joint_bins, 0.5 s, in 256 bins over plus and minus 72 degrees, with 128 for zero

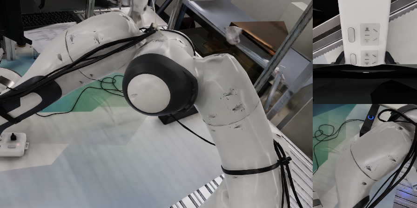R joints 30 48 13 -88 -14 135 28, 536 460 23, 1 0 -100, 91 -41 1, 70. Camera -32 458 771, 47 -56 -68, -55 -79 27

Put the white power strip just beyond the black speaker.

106 105 132 95 130 138 103 91
